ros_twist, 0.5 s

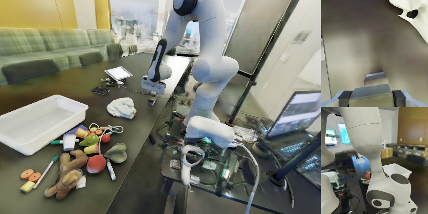R 360 -257 103, -1 1 -100, 99 -16 -1, 45. Camera 99 640 587, 16 -83 -54, -95 -28 14

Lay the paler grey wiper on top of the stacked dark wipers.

twist: {linear: {x: 0.000, y: 0.000, z: -0.031}, angular: {x: 0.00, y: 0.00, z: 0.00}}
gripper: {position: 0.039}
